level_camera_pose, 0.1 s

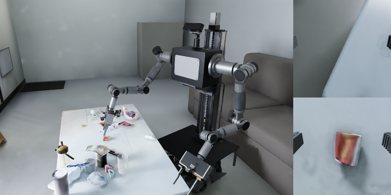R -308 783 1426, -31 95 -7, -21 0 98, 78. L 180 829 914, -58 69 -44, -64 -4 77, 92. Base. Camera 862, 0 34 94, 100 0 0
R423696606469595493479500598078 L545707478442569456436496577092 B500500500

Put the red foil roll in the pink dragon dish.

R423697606468594493481501598055
